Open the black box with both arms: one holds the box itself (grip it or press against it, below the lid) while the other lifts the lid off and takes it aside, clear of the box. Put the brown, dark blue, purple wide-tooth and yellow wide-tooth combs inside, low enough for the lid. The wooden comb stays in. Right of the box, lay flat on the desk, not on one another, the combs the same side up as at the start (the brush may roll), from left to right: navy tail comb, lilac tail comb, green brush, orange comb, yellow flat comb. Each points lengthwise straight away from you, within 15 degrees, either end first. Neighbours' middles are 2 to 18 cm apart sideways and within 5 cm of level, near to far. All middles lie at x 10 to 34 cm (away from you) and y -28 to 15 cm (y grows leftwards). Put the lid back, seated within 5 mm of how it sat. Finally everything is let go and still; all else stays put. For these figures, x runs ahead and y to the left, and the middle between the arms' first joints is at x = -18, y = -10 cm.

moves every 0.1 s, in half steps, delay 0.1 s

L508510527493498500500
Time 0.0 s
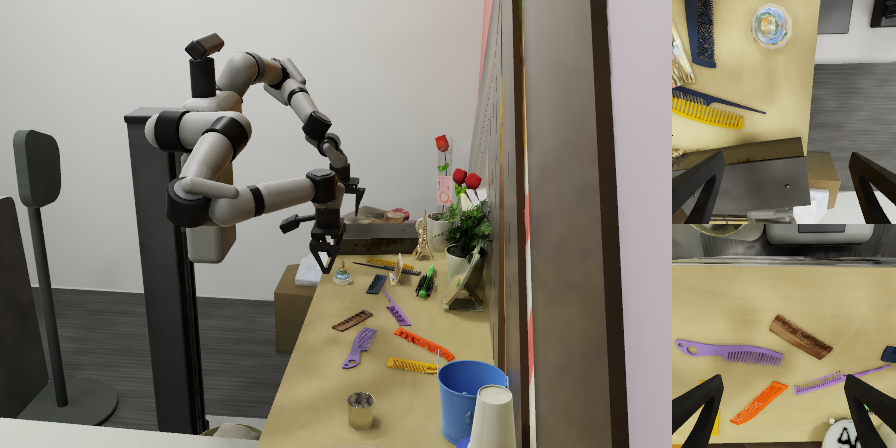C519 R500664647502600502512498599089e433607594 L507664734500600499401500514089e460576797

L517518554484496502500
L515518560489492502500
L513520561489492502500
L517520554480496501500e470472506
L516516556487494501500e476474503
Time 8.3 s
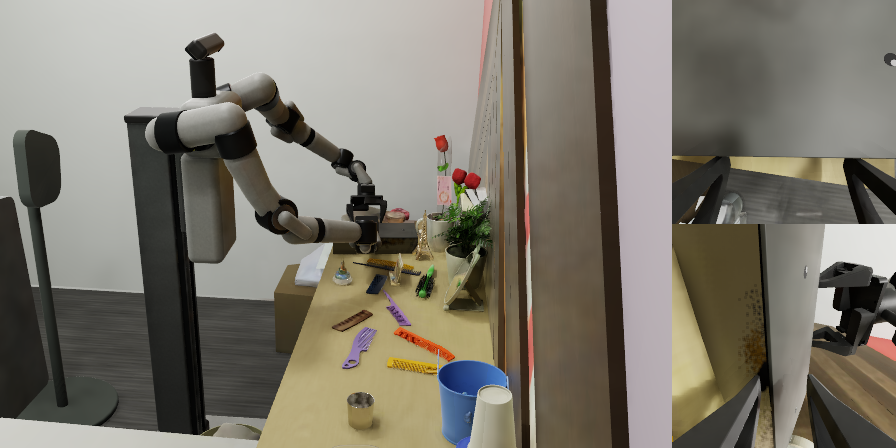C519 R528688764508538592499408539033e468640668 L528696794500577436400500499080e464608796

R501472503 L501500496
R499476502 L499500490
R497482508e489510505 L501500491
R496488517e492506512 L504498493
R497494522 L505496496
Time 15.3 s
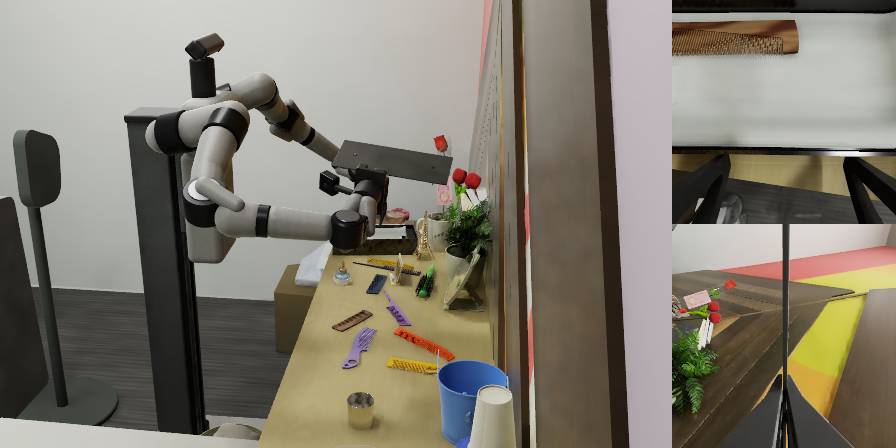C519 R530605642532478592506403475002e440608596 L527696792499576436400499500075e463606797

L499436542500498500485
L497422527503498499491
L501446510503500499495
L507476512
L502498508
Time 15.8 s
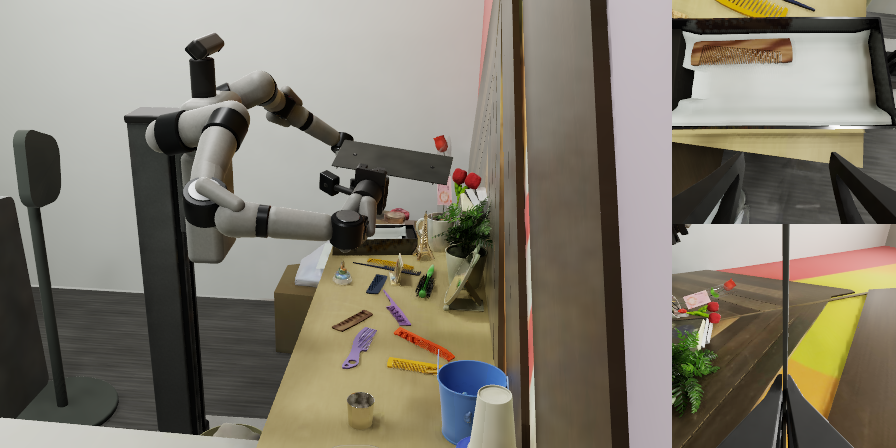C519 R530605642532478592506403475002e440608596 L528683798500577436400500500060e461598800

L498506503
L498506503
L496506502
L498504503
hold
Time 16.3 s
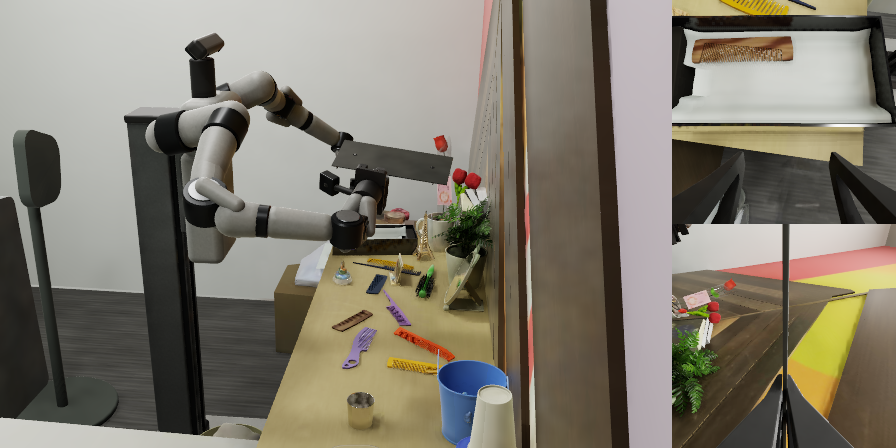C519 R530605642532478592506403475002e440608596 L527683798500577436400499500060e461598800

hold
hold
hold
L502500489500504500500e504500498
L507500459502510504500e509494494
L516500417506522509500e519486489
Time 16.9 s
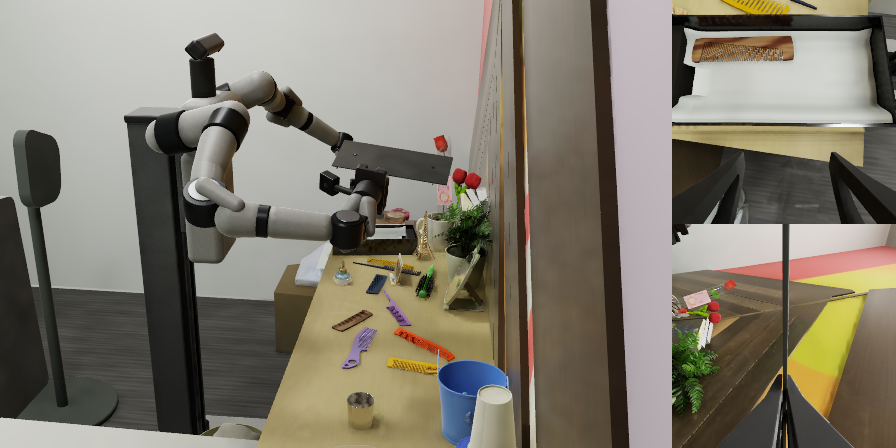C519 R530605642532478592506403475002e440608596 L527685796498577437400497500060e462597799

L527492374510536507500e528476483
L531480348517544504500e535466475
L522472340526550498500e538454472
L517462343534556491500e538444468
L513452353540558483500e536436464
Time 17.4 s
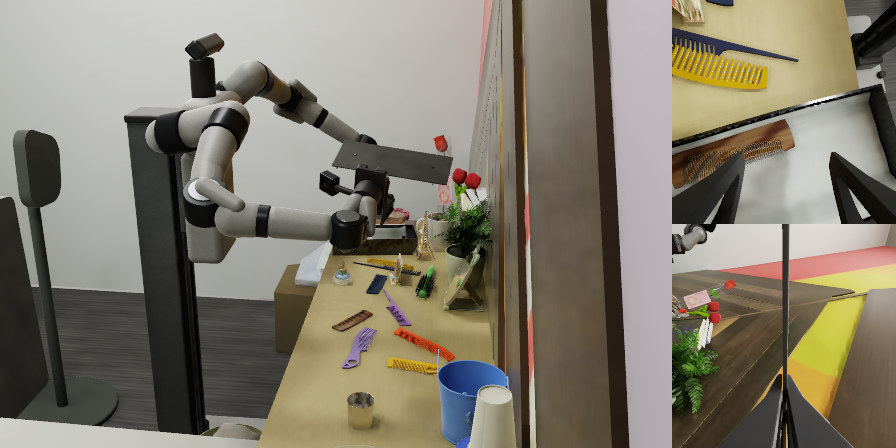C519 R530605642532478592506403475002e440608596 L529683762473587459407487535060e469589794

L509446367542556473500e531430460
L503442387542554465500e524428460
L499442411541550463500e516428461
L498444430534546463500e510434463
L497452443528538465500e505444470
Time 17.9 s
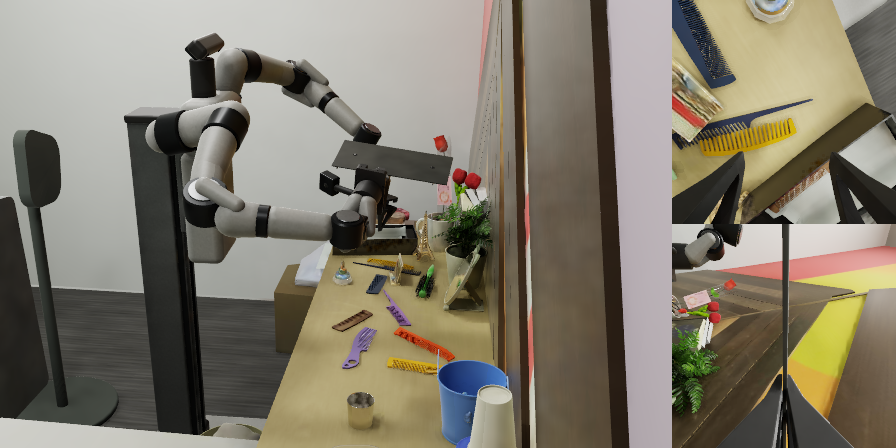C519 R530605642532478592506403475002e440608596 L528672736488599502428490568060e475575785

L498462463520528473500e501456477
L498474477512518482500e500472486
L501486491505508492500e499486494
L501496498
hold
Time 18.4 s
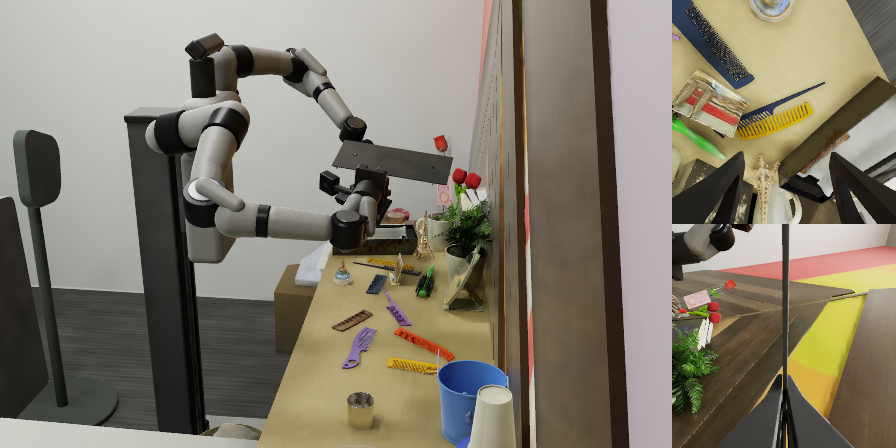C519 R530605642532478592506403475002e440608596 L528667730501599512436492576060e476569781

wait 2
L501508496e505506496
L506528476506506499500e524526485
L510556444508508498500e546558466
L503584408507508500500e561594447
L493598373504506501500e562620431
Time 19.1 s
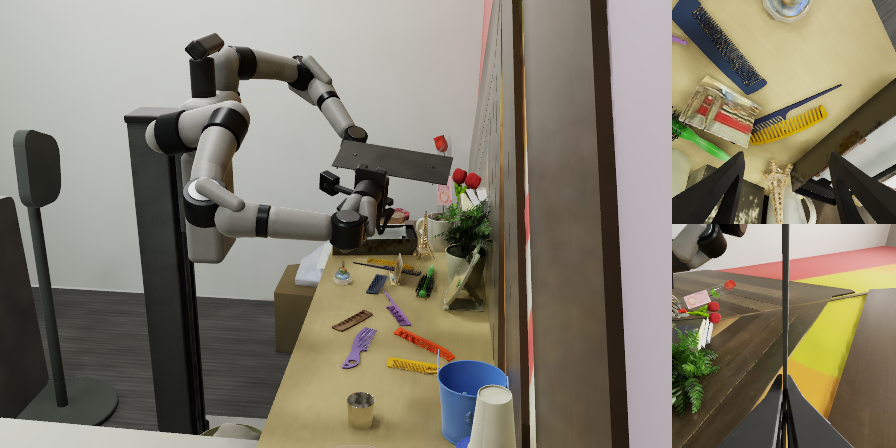C519 R530605642532478592506403475002e440608596 L531676721505598517438490578060e482579774

L477600342500504500500e554638414
L459590315492498502500e537646400
L442572301486492503500e514644392
L435550304482486505500e496632390
L431528318480482508500e481612394
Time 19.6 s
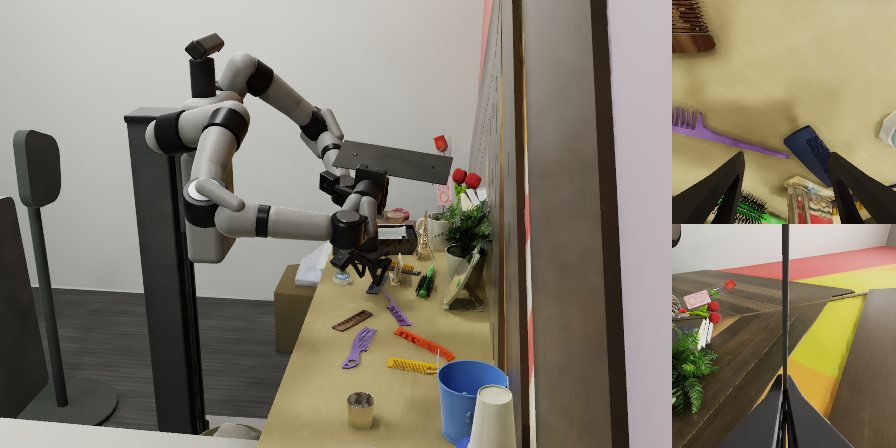C519 R530605642532478592506403475002e440608596 L523695678507599511434496575060e490609753

L439508350482480510500e474588409
L452498387485482509500e474562430
L467496433490488508500e483534457
L485498476497494505500e492514483
hold
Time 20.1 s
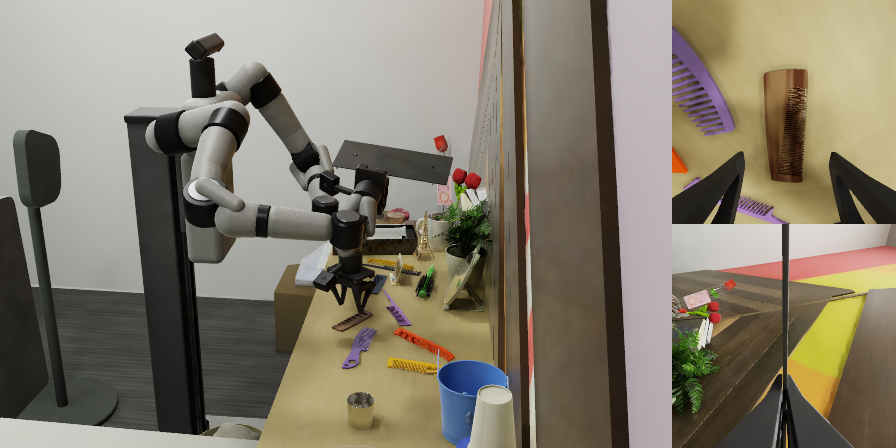C519 R530605642532478592506403475002e440608596 L513695653501600499426501567060e486624736

L503504507
L501504506
L501504506
L502502504
hold
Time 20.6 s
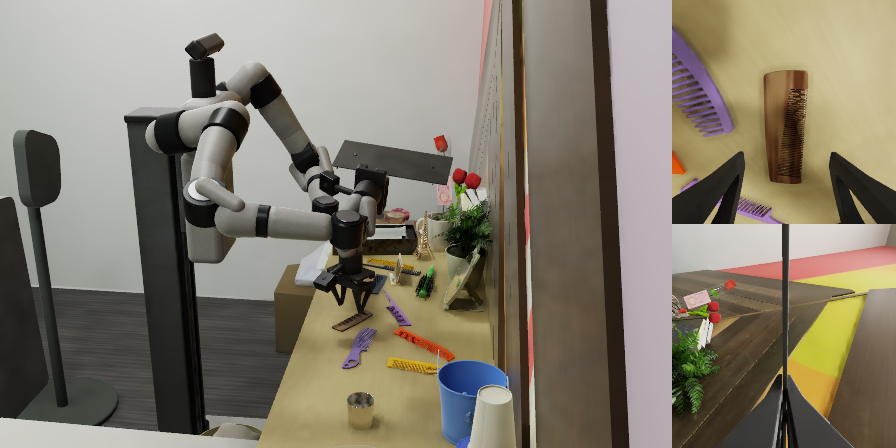C519 R530605642532478592506403475002e440608596 L513695654501600500425501567060e485625736

hold
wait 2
L503514502
L507526504
L506530502
L505518496
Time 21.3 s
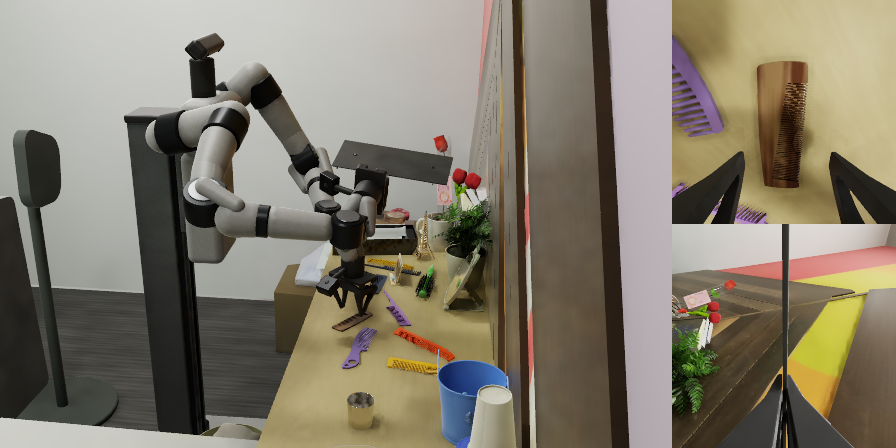C519 R530605642532478592506403475002e440608596 L514700656499600502424498566060e485626736

L504512493
L504510491e504492493
L501510491e504492493
L500508493
L501506491
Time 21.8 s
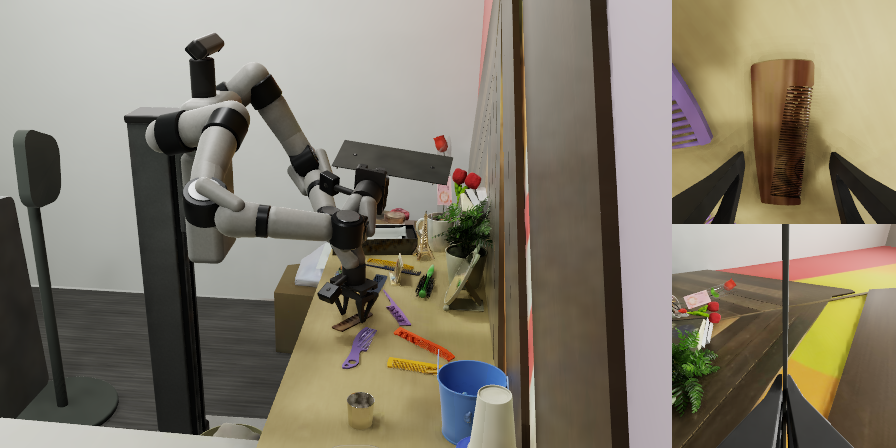C519 R530605642532478592506403475002e440608596 L515703656500600501424499565060e484626735

L498508492
L498508492
L497506491
L497504491
L497504493
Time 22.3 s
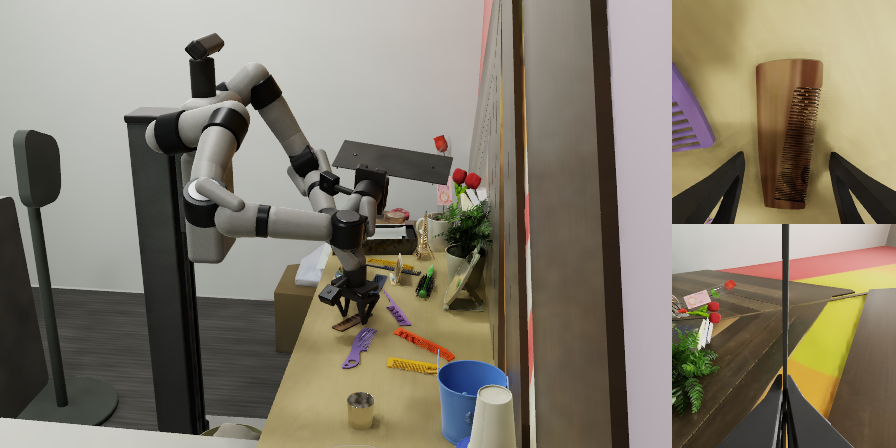C519 R530605642532478592506403475002e440608596 L516704656500600501424499565060e484626734

L496504495
L494504494
L496504495
L498502496
L496502495
L496502495
L498502496
L497502498
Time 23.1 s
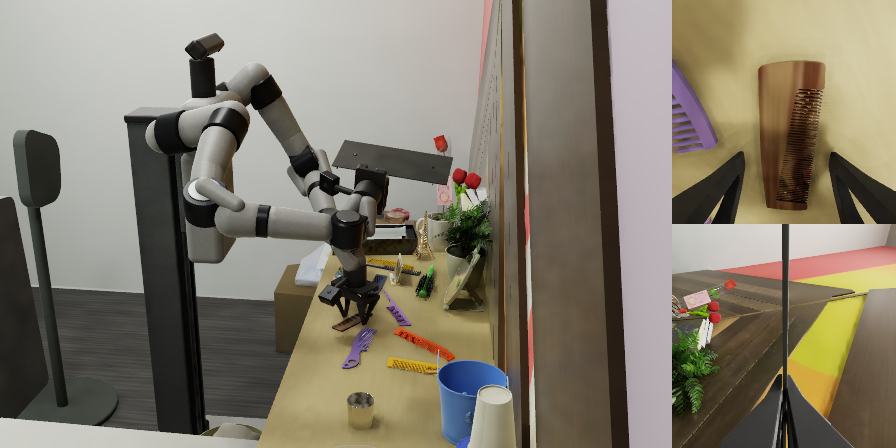C519 R530605642532478592506403475002e440608596 L516704656500600501425500566060e484626734

L497502498
L497502498
L497502498
L497502498
L497502498
L497504498
L497504498
L497504498498500499495
L497504498498500499495
L497504498498500499495
L497504498500500500492
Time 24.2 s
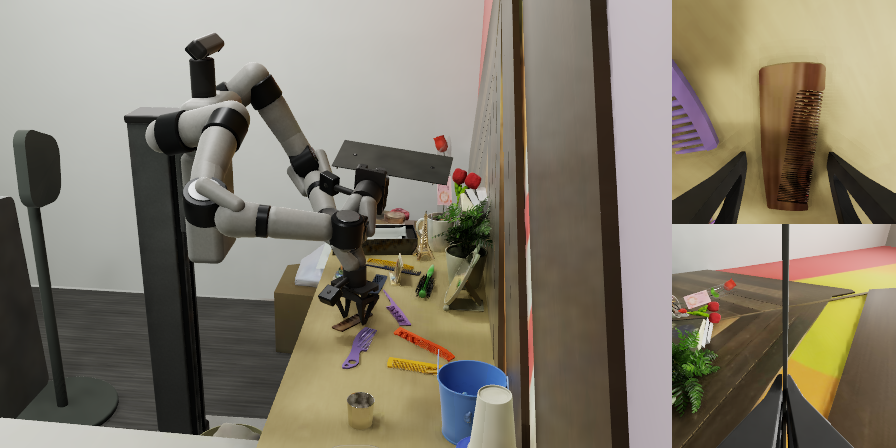C519 R530605642532478592506403475002e440608596 L516704655501600500425500566056e484626734

L495502497499500502495
L496504499500500500492
L496498499498500499492
L496496499498500499492
L497498501500500500492
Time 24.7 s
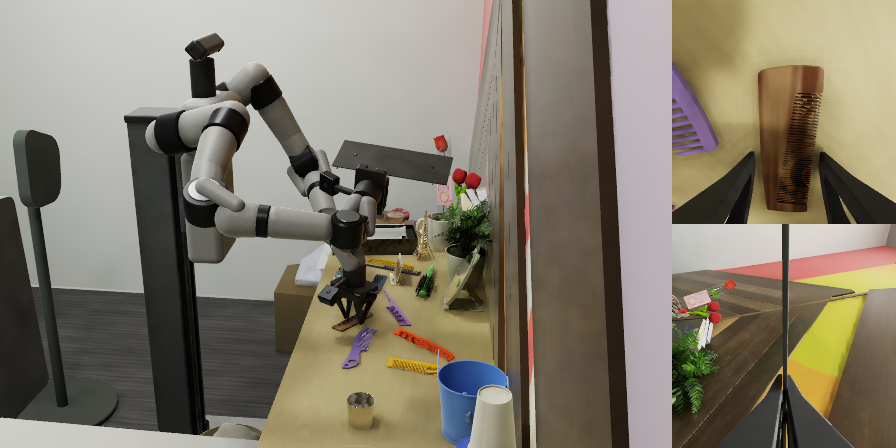C519 R530605642532478592506403475002e440608596 L515704655500600500425500566042e484626734

L501498503500498500492
L499498502500500500492
L502498501500500500492
L501498503500498500495
L501498503500498500495
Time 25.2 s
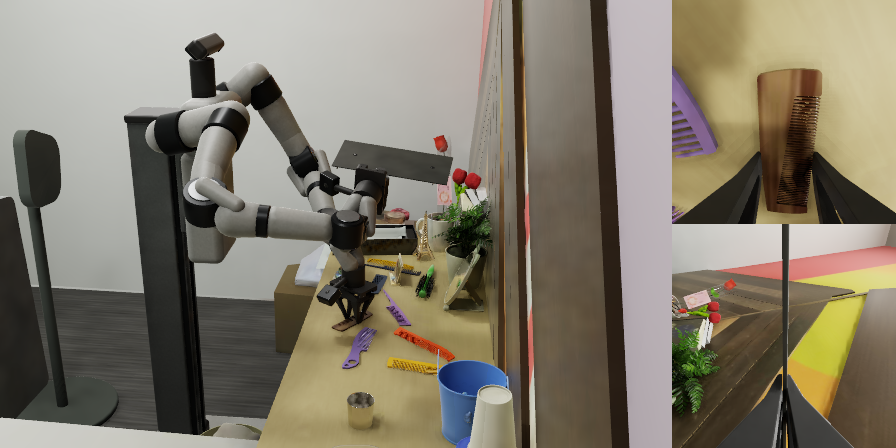C519 R530605642532478592506403475002e440608596 L515704655500600500425500566035e484626735

L502486501500500500506
L500476500
L500462500
L502454501
L502470501
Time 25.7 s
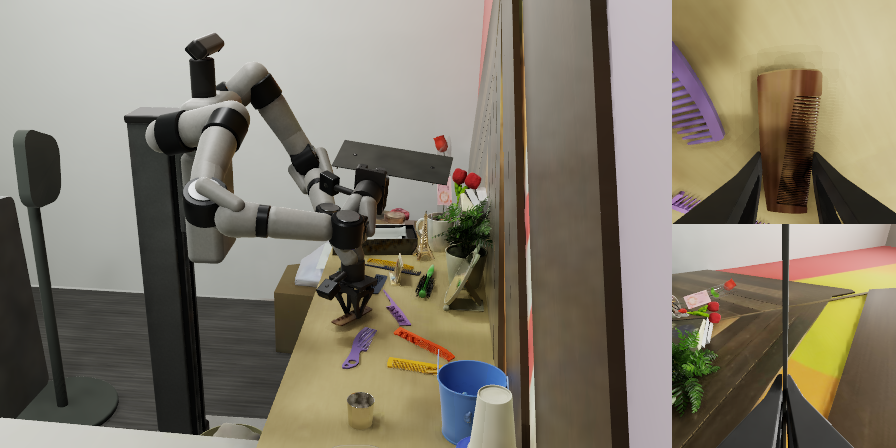C519 R530605642532478592506403475002e440608596 L515698655501600499425501566035e485625736

L501488503
L497500505
L496500502
L494498501e504490498
L497498501
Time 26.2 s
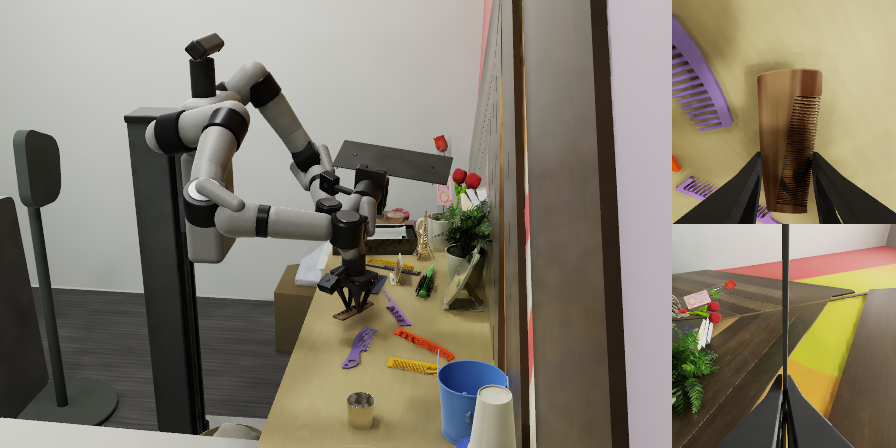C519 R530605642532478592506403475002e440608596 L514697655500600500425500566035e486623736

L504496501
L504496498
L503498499
hold
hold
hold
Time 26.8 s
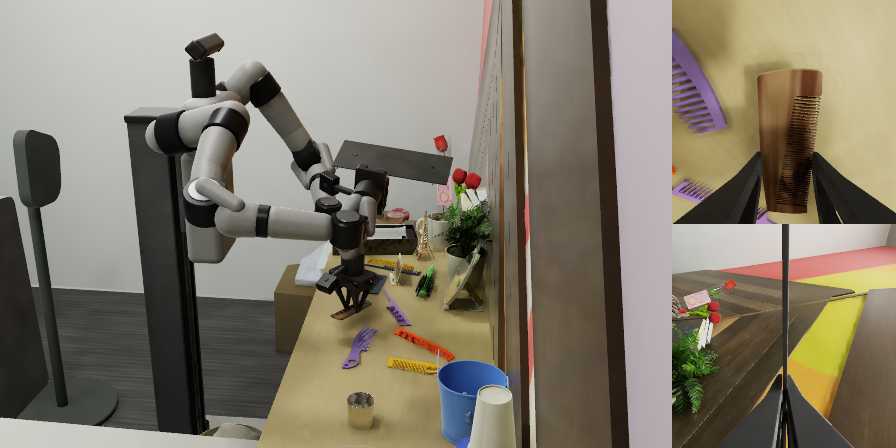C519 R530605642532478592506403475002e440608596 L514697655500600500425500566035e487622738

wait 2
L502474523500506500500
L504446545500514500500
L507430562501518498500
L507434567503518499500
L506440571504518501500e513432571
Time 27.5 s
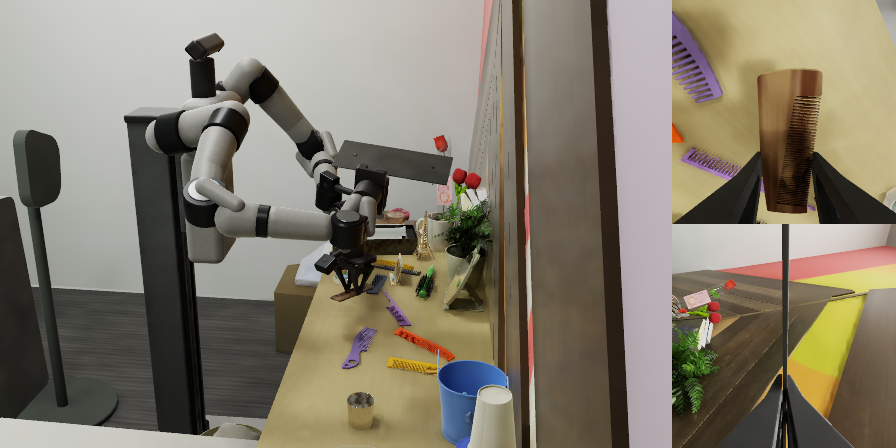C519 R530605642532478592506403475002e440608596 L515685664501600499432502573035e489615749

L507446574503518502500e509426570
L511462579501518498500
L508478579501516498500
L504492563503512499500
L506496559500512500500
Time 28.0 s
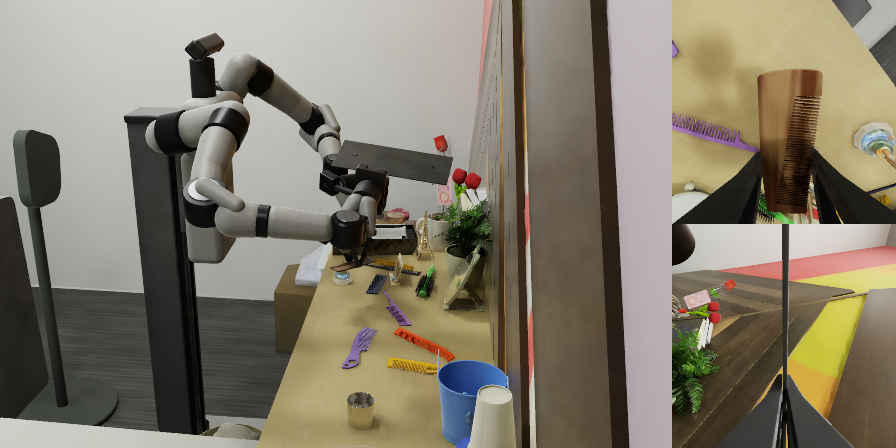C519 R530605642532478592506403475002e440608596 L516677683500600502442499582035e489602765

L505498561498514499500
L503502557500510500500e484468542
L506506564500510500500e481468540
L504504567500516500500
L501506560502512501500
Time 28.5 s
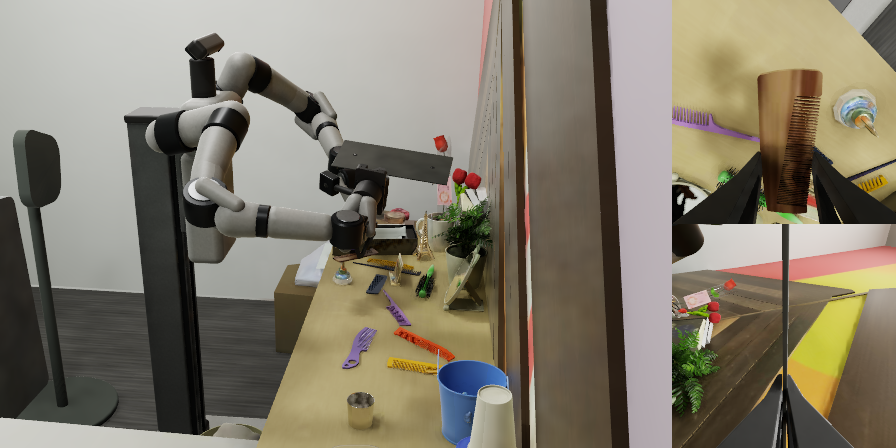C519 R530605642532478592506403475002e440608596 L518677696500600500452501588035e484595775

L503504562502510501500
L500502562500514500500
L500502558500512500500
L504504563501510498500
L502506566500514500500
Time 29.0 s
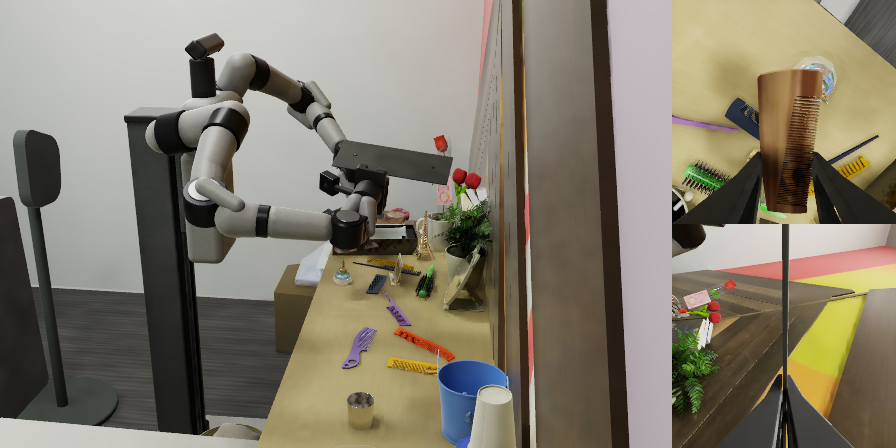C519 R530605642532478592506403475002e440608596 L518678710500600500460500592035e478590784

L505504558501512498500
L508506565503510499500
L507504569501514498500
L509504563501512498500
L510504569503510499500
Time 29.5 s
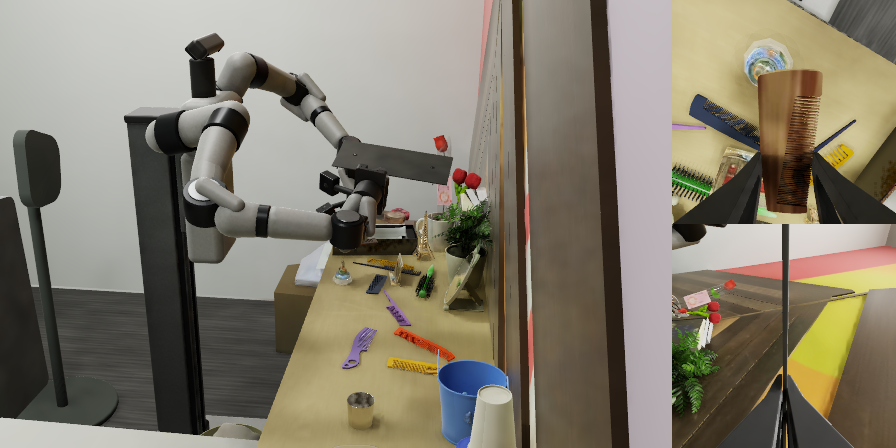C519 R530605642532478592506403475002e440608596 L519680725499600500470500595035e473585789

L507504569501514498500
L505502558501512498500
L507504567503510499500
L508502568501514498500
L506504559501510498500
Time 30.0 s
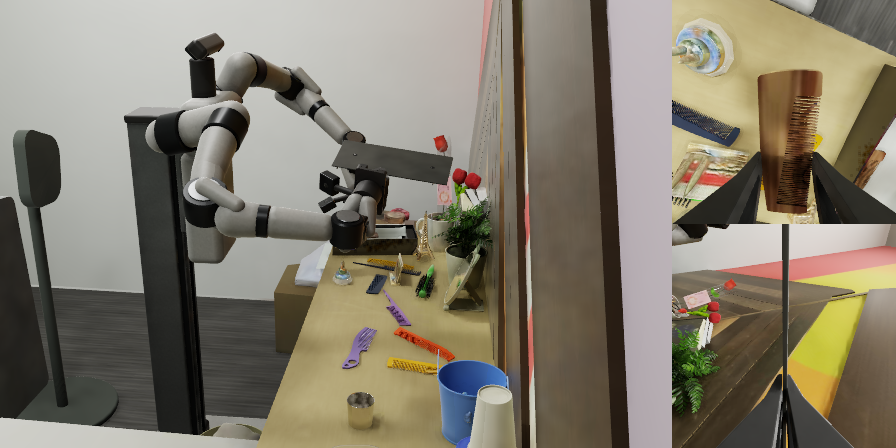C519 R530605642532478592506403475002e440608596 L520681739500600499481501598035e469582792

L507506567503510499500
L503506569502514501500
L503504562502512501500
L500508565502510501500
L499510567500514500500
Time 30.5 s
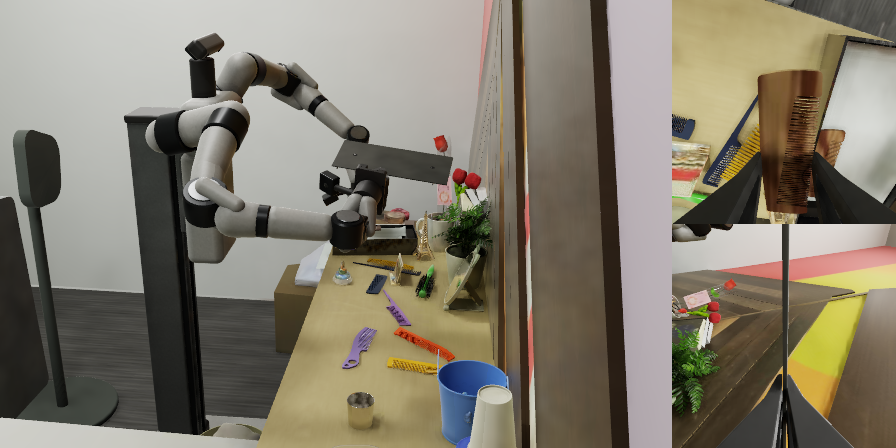C519 R530605642532478592506403475002e440608596 L522681754501600499490501599035e466580794

L498508561502510501500
L497520563503510502500
L500530562502514501500
L496530553501510503500
L490548529499506504500
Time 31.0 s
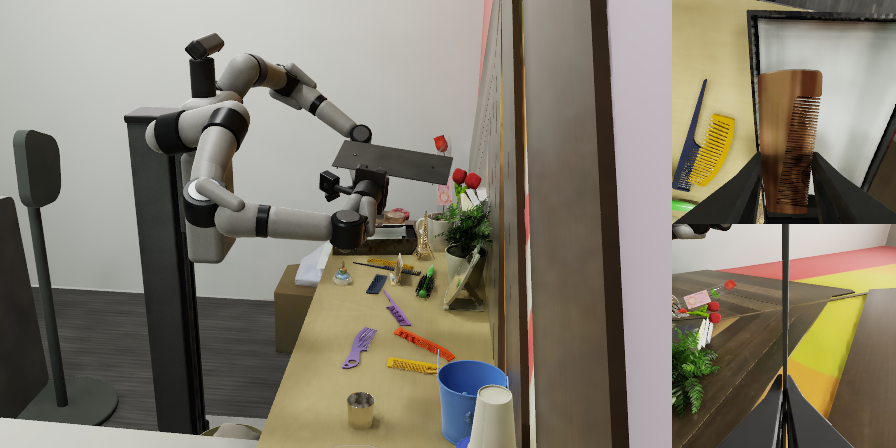C519 R530605642532478592506403475002e440608596 L523685769501600500499500600035e465582795

L495562516
L492560509
L491542499
L500526500
L504514501501502498514
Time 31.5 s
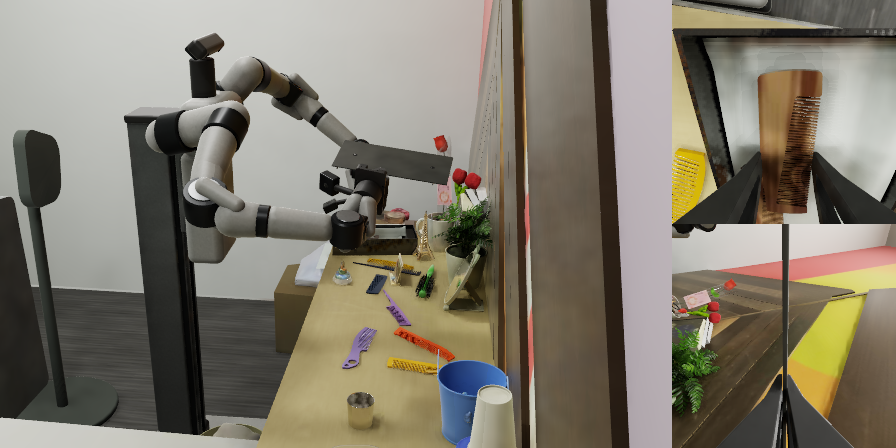C519 R530605642532478592506403475002e440608596 L522695771500600500500500600035e467587795

L502508501503502499512
L497504501502502501508
L497504501
L496504502
L496504502
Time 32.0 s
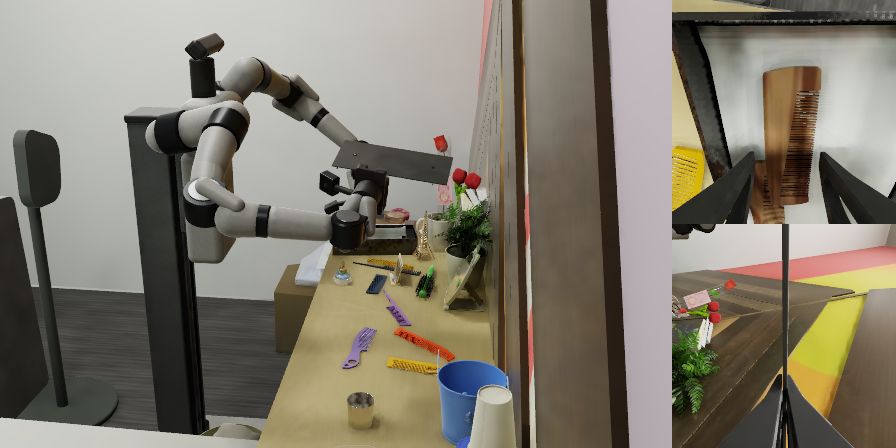C519 R530605642532478592506403475002e440608596 L523696771501600500501500600045e467588795

L496494502
L497482501
L499454502
L499430502
L501448506
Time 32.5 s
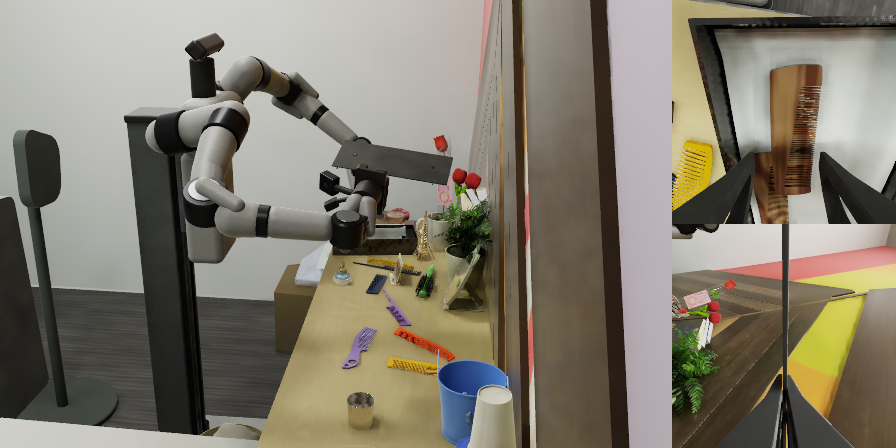C519 R530605642532478592506403475002e440608596 L523689770500600499501501600045e467586795

L498480506
L490500501
L489502498
L491502499
L491502499
L493502500
L494502501
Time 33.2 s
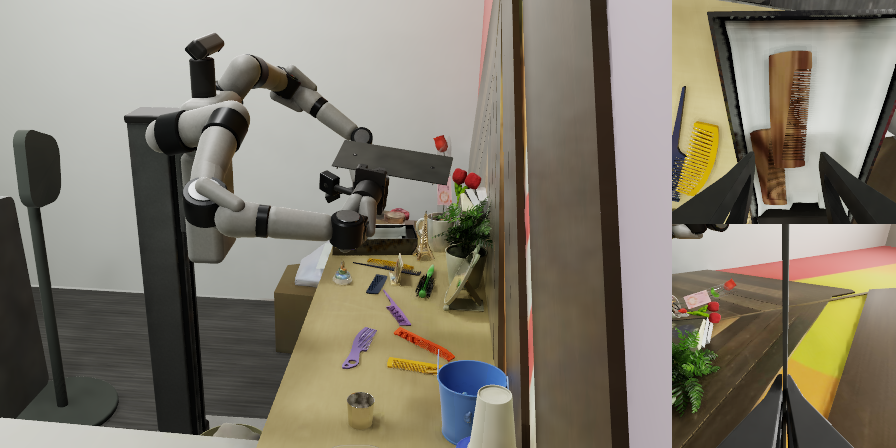C519 R530605642532478592506403475002e440608596 L523686771501600500501500600045e465582796

hold
hold
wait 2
L502482475502484497500
L504466450504470493500
L515460433505466489500
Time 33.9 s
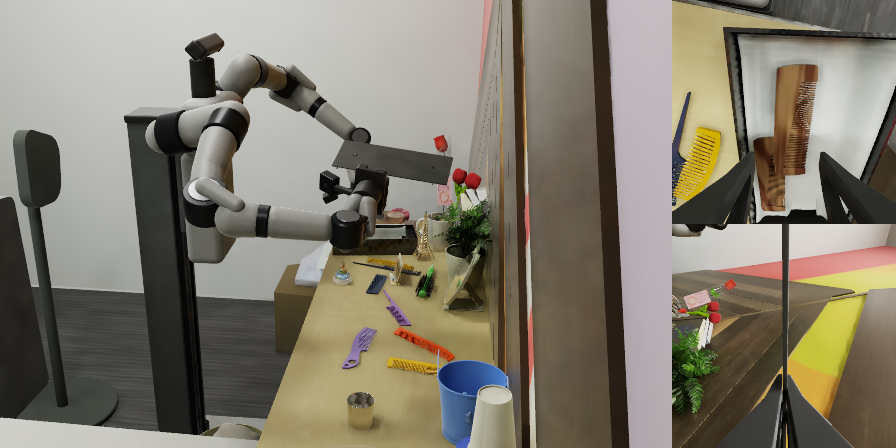C519 R530605642532478592506403475002e440608596 L520685766500600502491498600045e465581796

L525462437507464486500
L518480436508462488500
L512494431507464490500
L512504427507466490500
L512506417505468489500
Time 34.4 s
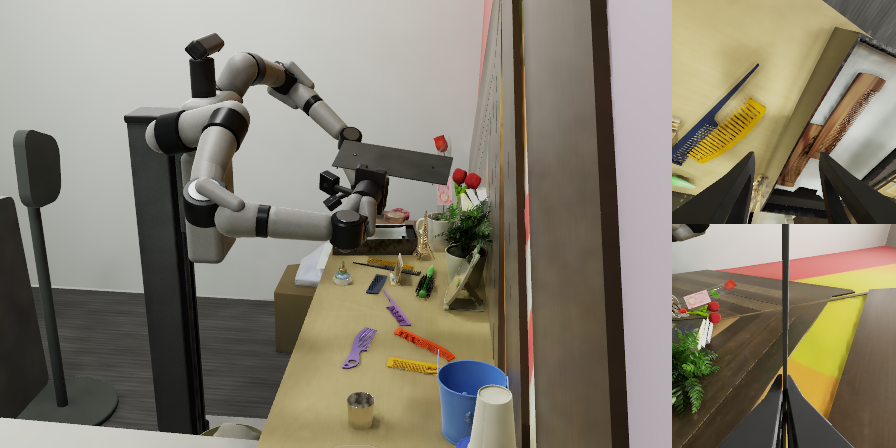C519 R530605642532478592506403475002e440608596 L524681751508599510459494591045e465580795

L509504446503480492500
L504508447502480494500
L510510442504468493500
L505506446501480496500
L502506435501482496500
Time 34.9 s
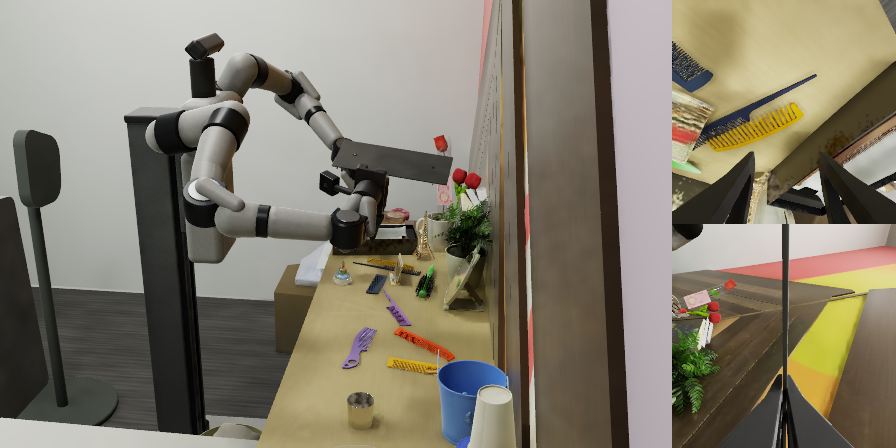C519 R530605642532478592506403475002e440608596 L526682736511598515441495580045e471586790

L508508441505470492500
L506508447503480492500
L505508441502480494505
L513508444505468492505
L511504447503480492500
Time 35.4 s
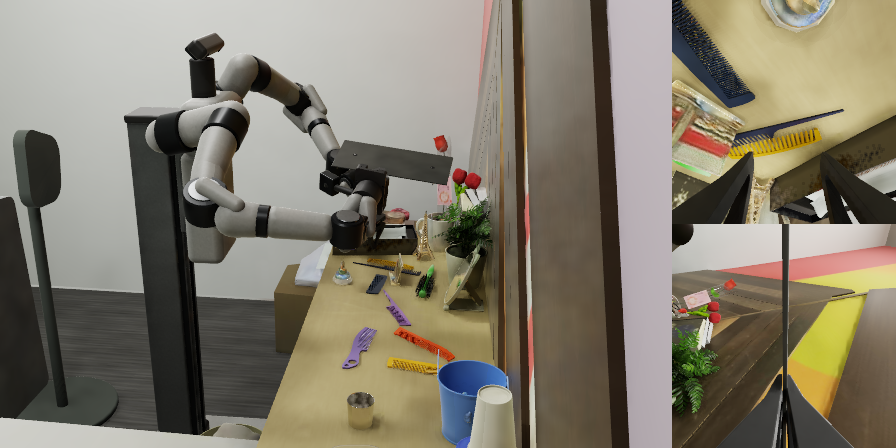C519 R530605642532478592506403475002e440608596 L527684725511597523422495562049e479595782

L505506441503482492500
L511508443507470490500
L509506446503480492500
L505504441500484493500
L511504457504476493500e530504433
